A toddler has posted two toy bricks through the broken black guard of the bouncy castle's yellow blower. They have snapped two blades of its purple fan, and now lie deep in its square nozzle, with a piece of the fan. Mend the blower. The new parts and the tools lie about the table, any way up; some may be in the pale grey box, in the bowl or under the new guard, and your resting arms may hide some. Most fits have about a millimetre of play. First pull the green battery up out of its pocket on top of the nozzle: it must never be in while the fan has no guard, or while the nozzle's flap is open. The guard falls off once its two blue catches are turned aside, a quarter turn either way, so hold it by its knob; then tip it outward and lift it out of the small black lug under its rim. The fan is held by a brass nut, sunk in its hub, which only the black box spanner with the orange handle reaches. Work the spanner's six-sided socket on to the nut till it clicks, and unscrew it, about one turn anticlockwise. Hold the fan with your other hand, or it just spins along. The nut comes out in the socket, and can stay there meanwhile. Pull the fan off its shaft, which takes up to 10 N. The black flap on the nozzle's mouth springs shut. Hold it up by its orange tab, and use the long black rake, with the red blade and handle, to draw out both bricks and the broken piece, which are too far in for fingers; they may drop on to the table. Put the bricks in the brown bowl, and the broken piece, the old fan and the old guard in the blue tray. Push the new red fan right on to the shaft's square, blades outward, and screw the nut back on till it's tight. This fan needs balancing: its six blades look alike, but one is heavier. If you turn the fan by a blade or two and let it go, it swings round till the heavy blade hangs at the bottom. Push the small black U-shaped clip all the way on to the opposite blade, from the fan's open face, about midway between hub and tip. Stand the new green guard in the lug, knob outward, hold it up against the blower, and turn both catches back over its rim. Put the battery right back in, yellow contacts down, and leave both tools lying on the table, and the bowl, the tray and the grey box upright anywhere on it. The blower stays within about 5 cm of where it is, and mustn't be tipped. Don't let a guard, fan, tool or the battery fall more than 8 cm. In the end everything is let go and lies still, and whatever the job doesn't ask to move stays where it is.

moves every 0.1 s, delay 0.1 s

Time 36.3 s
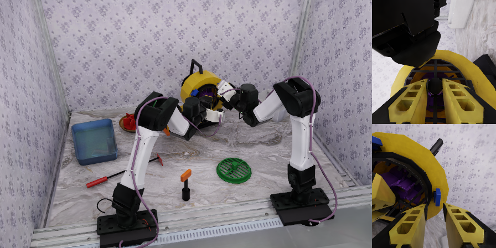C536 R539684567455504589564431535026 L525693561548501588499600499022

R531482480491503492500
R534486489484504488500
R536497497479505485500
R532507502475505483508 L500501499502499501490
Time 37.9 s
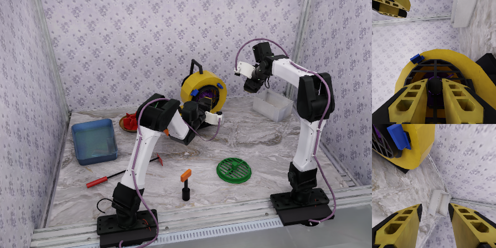C536 R566675569485570570539440569045 L524693560548494588499600508022

R507504496497502498500 L510506493515499511490
R507502497498502499500 L511505493516498511490
R507502497498502499500 L510501494514498511490
R506502497 L510497495513498510490
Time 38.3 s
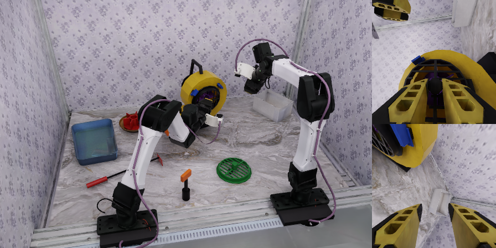C536 R567675568485571569539440570045 L525694559548490587496599514022

R506502497 L509496495512498509490
R507502497 L509493495512498509490
R506502497 L509490495512498508490
R506502497 L509489495512498508490
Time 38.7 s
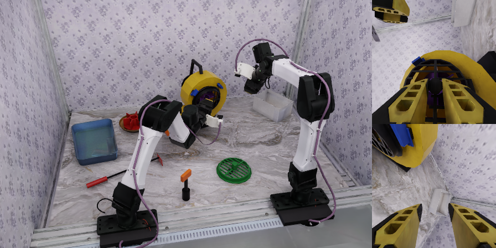C536 R567675568485571569539440570045 L525694558548490587494599514022

R506502497 L508486495512498508490
R506502497 L509483495512498508490
R506502497 L508482495512498508490
R506502497 L508482495512499507490
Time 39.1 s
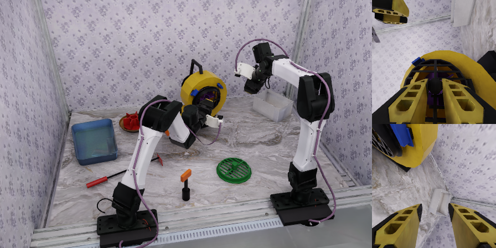C536 R567675568485571569539440570045 L525694558548490587493599515022

R506502497 L508482495512499507490
R506502498 L508482495512499507490
R505501498 L508482495512499507490
R503500499 L508482495512499507490
